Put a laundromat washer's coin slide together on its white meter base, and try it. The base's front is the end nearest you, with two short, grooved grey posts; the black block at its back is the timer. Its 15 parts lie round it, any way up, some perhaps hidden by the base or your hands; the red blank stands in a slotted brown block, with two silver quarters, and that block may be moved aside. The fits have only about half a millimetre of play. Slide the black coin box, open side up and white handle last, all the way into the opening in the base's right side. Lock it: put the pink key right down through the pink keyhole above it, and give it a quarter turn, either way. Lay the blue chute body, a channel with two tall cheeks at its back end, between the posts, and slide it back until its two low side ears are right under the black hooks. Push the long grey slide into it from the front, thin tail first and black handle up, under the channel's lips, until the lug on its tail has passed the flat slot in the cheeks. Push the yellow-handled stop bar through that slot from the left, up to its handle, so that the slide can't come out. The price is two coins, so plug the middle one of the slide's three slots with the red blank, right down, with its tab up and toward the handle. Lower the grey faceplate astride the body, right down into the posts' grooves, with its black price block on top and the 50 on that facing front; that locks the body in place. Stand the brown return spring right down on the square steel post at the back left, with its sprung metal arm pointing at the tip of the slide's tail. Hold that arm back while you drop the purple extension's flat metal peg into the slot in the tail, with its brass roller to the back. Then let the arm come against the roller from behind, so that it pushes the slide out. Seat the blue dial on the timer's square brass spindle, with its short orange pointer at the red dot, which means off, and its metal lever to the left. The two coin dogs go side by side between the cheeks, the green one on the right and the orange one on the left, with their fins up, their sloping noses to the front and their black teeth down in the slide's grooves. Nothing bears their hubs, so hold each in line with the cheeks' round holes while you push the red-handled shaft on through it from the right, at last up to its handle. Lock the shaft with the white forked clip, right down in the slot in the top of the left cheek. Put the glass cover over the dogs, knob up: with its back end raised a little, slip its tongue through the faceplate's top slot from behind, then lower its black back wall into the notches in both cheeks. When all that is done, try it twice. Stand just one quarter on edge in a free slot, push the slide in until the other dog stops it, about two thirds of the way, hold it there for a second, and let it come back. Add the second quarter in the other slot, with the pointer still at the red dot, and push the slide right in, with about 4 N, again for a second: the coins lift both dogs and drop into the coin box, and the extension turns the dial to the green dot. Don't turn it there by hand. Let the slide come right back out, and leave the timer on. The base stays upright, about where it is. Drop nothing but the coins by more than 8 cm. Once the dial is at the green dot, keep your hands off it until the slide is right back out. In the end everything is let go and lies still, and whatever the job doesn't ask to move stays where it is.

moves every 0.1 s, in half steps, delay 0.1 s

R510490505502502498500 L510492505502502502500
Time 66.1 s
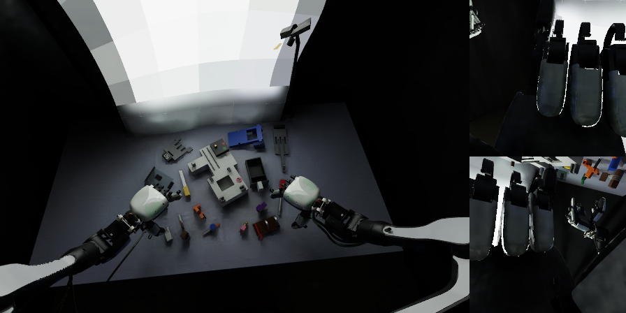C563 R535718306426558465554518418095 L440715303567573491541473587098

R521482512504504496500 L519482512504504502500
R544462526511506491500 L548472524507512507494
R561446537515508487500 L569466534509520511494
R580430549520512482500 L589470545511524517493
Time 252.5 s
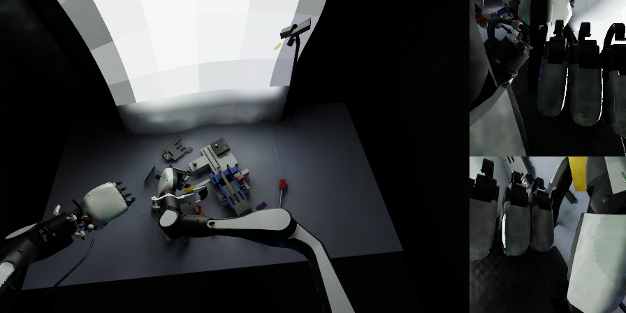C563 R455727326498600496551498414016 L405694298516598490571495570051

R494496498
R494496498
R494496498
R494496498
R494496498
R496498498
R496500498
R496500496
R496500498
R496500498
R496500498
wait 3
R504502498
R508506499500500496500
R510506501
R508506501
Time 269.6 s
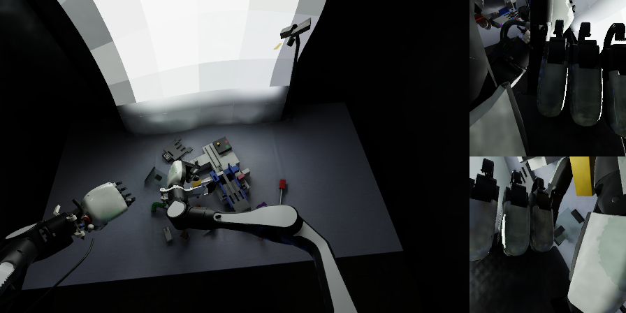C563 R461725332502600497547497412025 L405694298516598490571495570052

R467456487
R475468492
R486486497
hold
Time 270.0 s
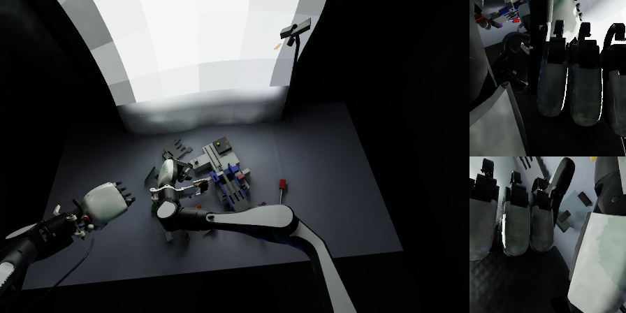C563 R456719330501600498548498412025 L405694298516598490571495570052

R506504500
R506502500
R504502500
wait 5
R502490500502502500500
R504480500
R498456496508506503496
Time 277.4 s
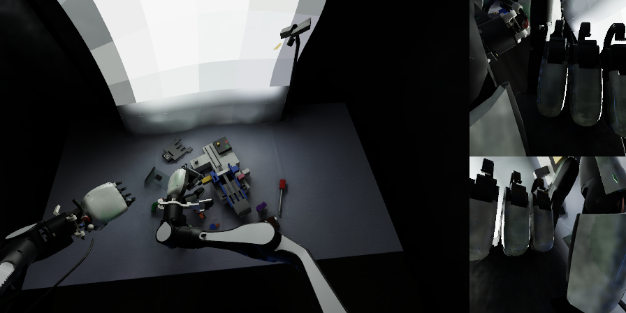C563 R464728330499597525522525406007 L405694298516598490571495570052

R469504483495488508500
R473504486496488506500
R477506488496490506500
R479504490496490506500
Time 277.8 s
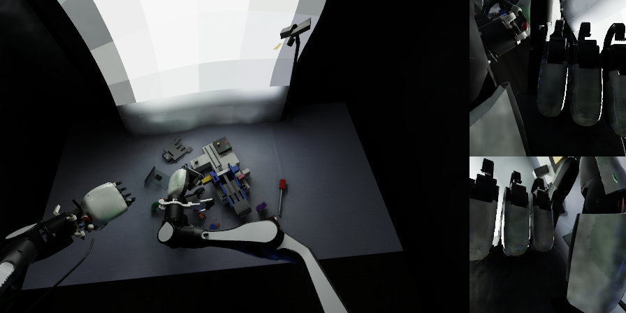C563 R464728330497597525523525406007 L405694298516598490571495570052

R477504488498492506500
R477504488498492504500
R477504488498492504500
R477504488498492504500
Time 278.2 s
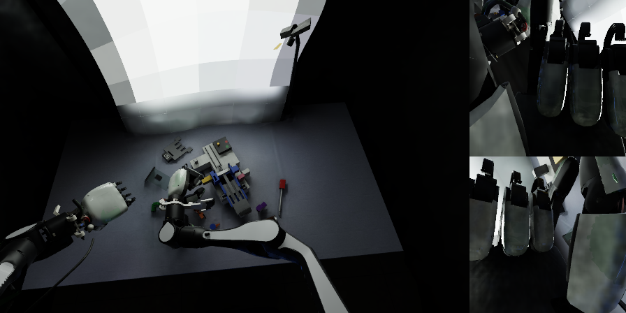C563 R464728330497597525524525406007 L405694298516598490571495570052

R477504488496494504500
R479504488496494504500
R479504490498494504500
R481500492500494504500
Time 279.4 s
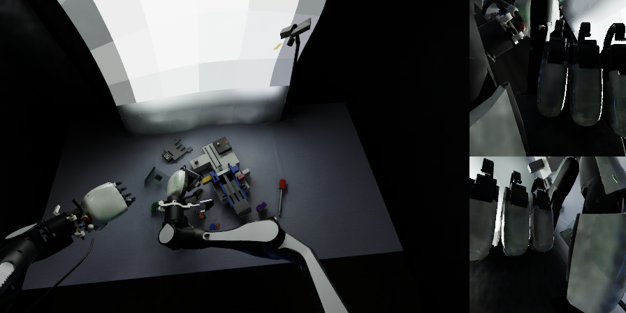C563 R462729329495597524526524406007 L405694298516598490571495570052

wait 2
R500484504
R496468506498500500500
R495438508492494501500 L510504499498502498500
R497414510490490503500 L520506498496502496500
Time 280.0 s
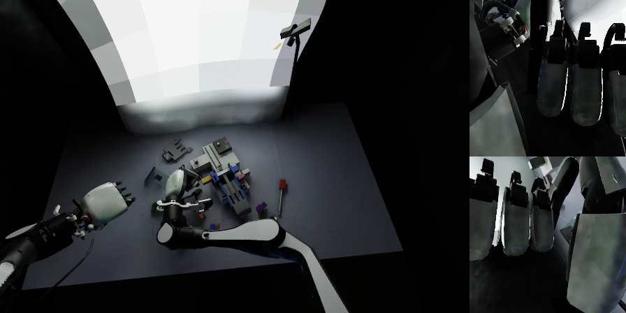C563 R461726328495598521527521406007 L405694298517598490572495570052

R508396505485482507500 L540510497494504496496
R516388499479474508500 L554516496492508497500
R534404481473464512500 L574520498494512498495
R549420468469458515500 L591526497490514497500
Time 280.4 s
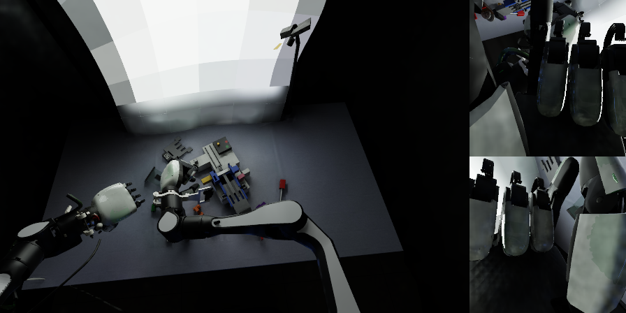C563 R461706325489599504544508411007 L415697297521596483573496568052

R568450453466454519500 L607532495487514493492
R581474444464454523500 L617534496489516493493
R604500452466462525500 L621536490485516493489
R619514464470472528500 L625534490485518491492
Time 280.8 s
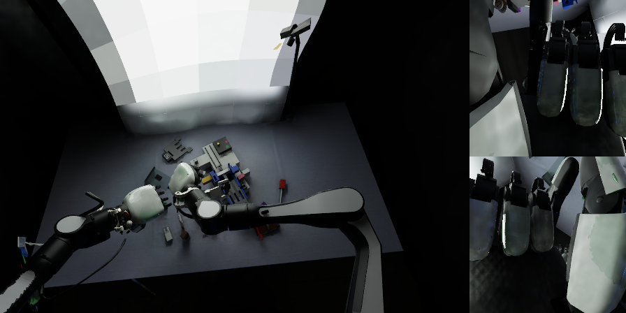C563 R471701313479594474572497430007 L436703295525592470578499563042

R635522493478486526500 L623534494485518491489
R644524512482496523500 L621536494485516491492
R650518534491504517500 L623536494485516491490
R651514545495510514500 L627536490483516491493
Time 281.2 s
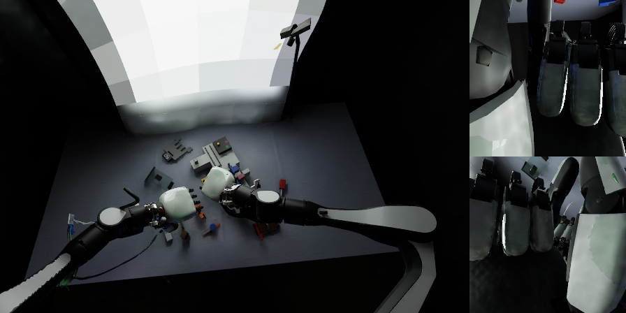C563 R490704311469586460578500438007 L455709294527587459583501556031

R647508540499510508500 L627536492485516491492
R646502534501510506500 L627536492485516491495
R645494524502508504500 L627538488481516490500
R645490518504506500500 L628540485481516490500
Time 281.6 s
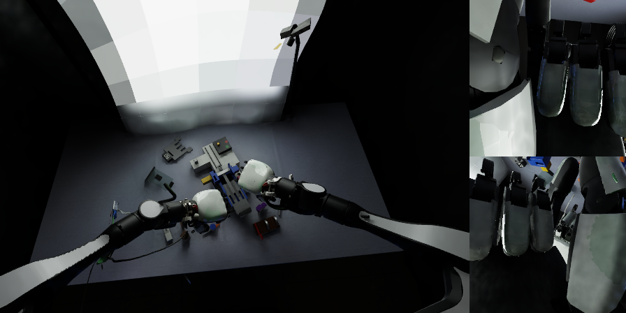C563 R516706316460582460576506436007 L481716291529578444588502548023

R645482512506502497500 L628540485483516491500
R644476504506502497500 L630538483481516488500
R639468491504502494500 L630536485481516488500
R638464483502502494500 L630536485481516488500
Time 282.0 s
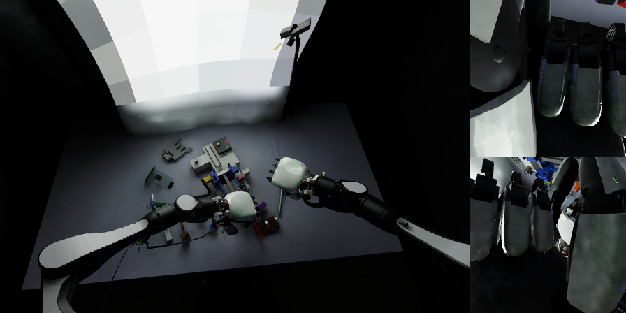C563 R540702316461583461577507437007 L504723290528569433592502540023

R630460479505498492500 L586522485489512493500
R625458474505498492500 L539510489494506498500
R612464479509498491500 L508502497
R602472482509500491500 L498504504
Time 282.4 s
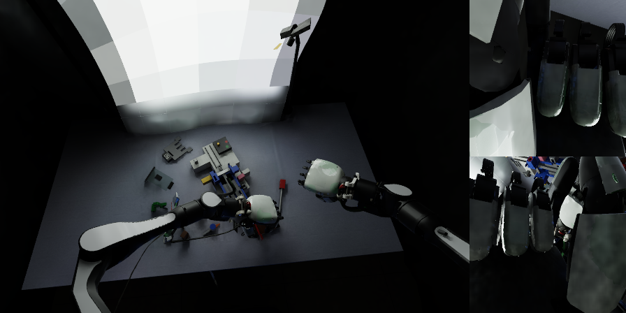C563 R560695312465587465580508440007 L515726287526563427594500534023

R565488485501502492500 L498502504
R537498489497500492500
R517500493
R506498500
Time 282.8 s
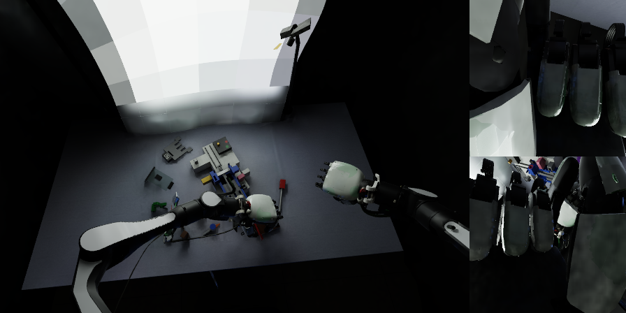C563 R568694310468588464580505440007 L515726288526564428594501535023

R504496502
R504496502
R504496502
R504498502
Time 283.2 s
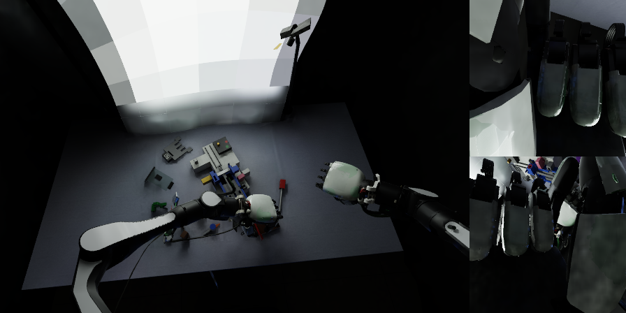C563 R568693310468588465580505440007 L515726288526564428594501535023

hold
hold
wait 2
L502512498
L502522494
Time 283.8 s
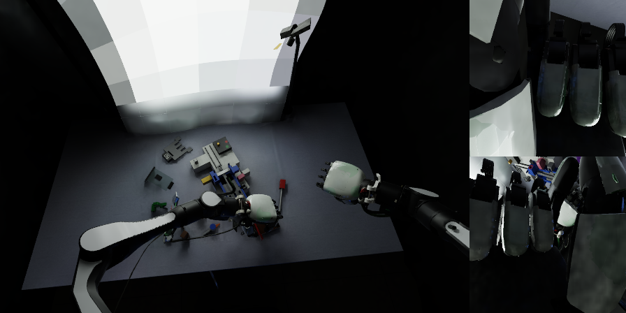C563 R569693310468588465580505440007 L514726288526564428594501535023

L505536486500500500500
L510544481
L510540481
L504548476
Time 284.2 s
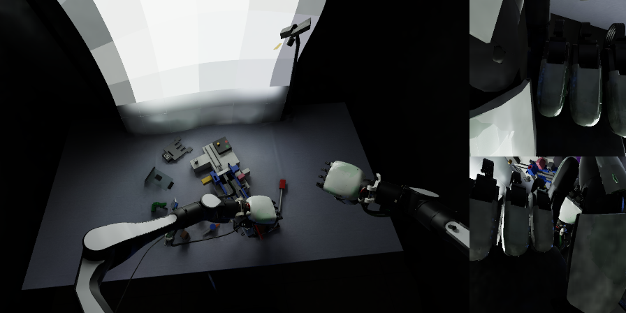C563 R569693310468588465580505440007 L516729288528565430593498536023

L500500500500500500500
L500500500
L496498500
hold
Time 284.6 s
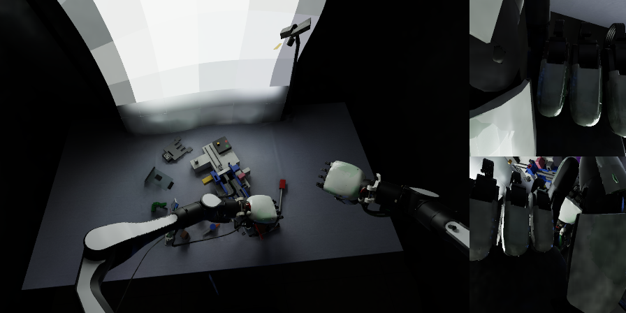C563 R569693310468588465580505440007 L516729289529565430593497536023

hold
hold
hold
hold
L504488498502500500485
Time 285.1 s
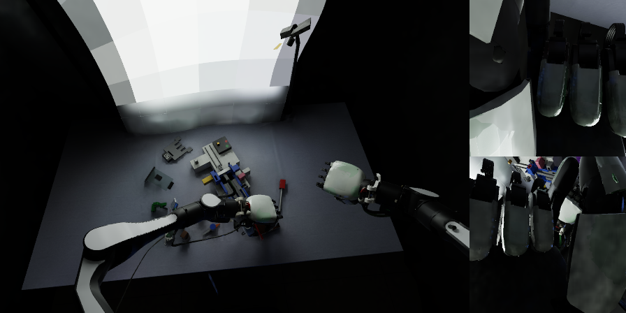C563 R569693310468588465580505440007 L516729289529565430593497536023

L508478499504502500485
L522458498516500499493
L534442499526498498500
L551446486540498501506
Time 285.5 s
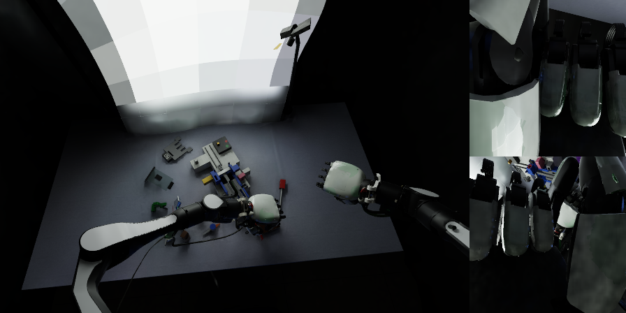C563 R569693310468588465580505440007 L519723289529571436593495537005

L562458477550500504506
L549488468557500511508
L537508465561500517508
L511520463556496525510
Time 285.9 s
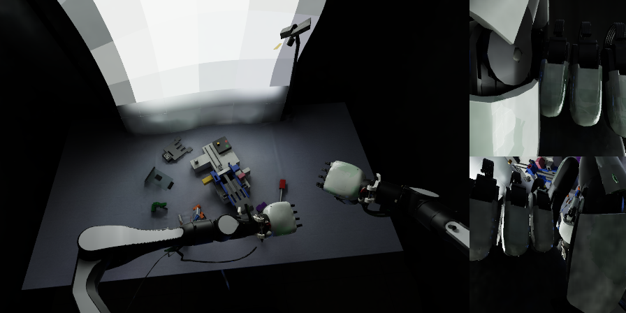C563 R569693310468588465580505440006 L527718288525591468593487533007

L500524456546492526508
L483524462552496528508
L475522466553496533506
L465536465551494532506
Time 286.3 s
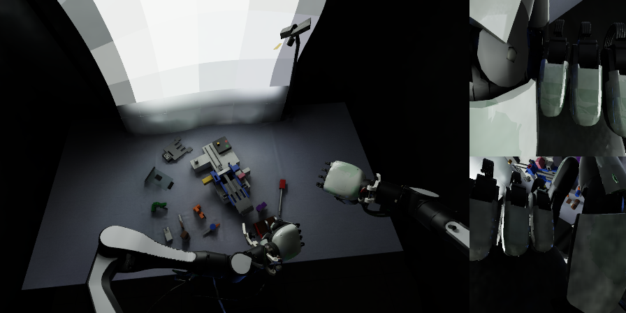C563 R569693310468588465580505440006 L524723284504600507594494533012

L461550465548494532505
L478536472527496518505
L499514484508498505500
L508494501
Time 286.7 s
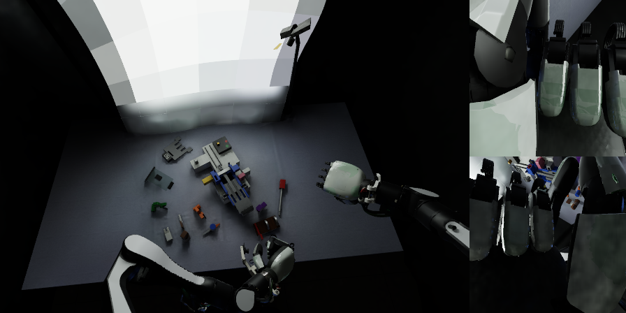C563 R569693310468588465580505440006 L518730278487594531594501534013

L504496502
hold
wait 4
L495508512
L488516521
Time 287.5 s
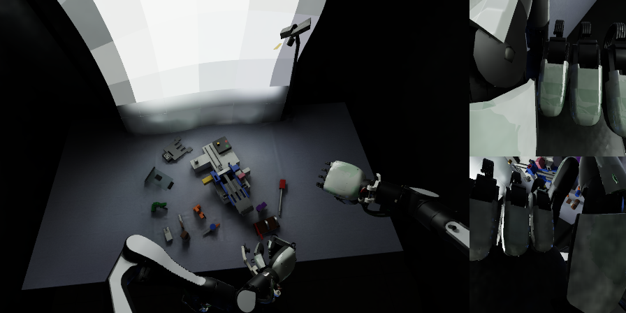C563 R569693310468588465580505440006 L518730279487594533594501535013

L483526533498498500500
L481532541
L483528535
L488522525
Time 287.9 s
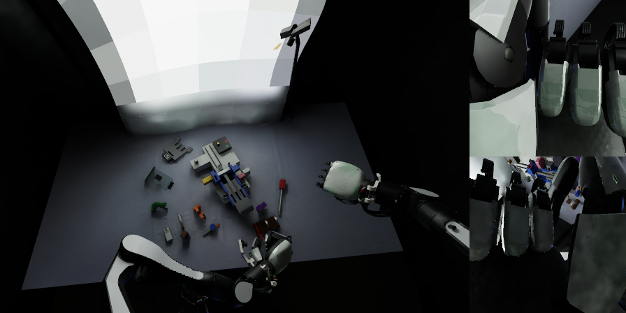C563 R569693310468588465580505440006 L516734284487594532593500536013

L493514511500500500485
L496506504500500500485
L498502500500502500492
hold
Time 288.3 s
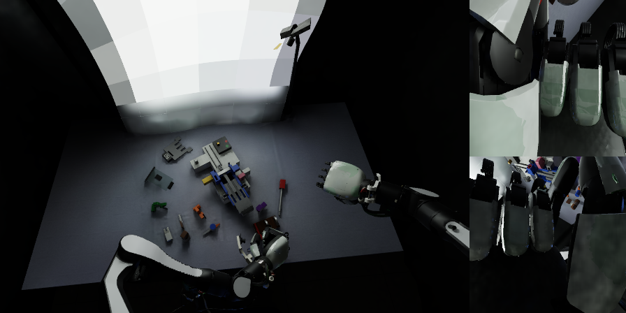C563 R569693310468588465580505440006 L515736287487594532593500536005

hold
hold
L502496498
L504492498
L502482500
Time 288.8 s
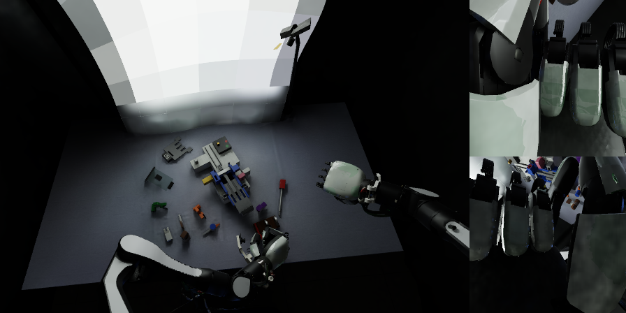C563 R569693310468588465580505440006 L515736287487594532594501535004

L502472500
L502452500
L502440500
L500458500
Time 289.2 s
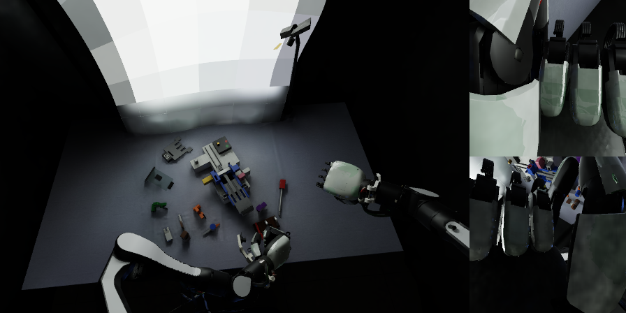C563 R569693310468588465580505440006 L515728286487594532594501535004

L500484500
hold
hold
hold
